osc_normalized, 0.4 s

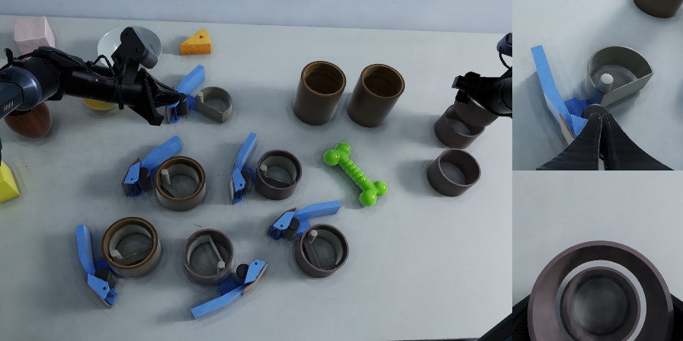R 476 -485 113, 51 -19 -84, -37 -93 -2, 81. L 496 101 66, 32 -73 -60, -86 -48 14, 2. Camera 8 5 704, 46 -8 -88, -2 -100 9

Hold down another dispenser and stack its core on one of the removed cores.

[-0.003, -0.011, -0.128, 0.000, 0.000, 0.000, -0.41, 0.000, 0.000, 0.002, 0.000, 0.000, 0.000, 0.97]
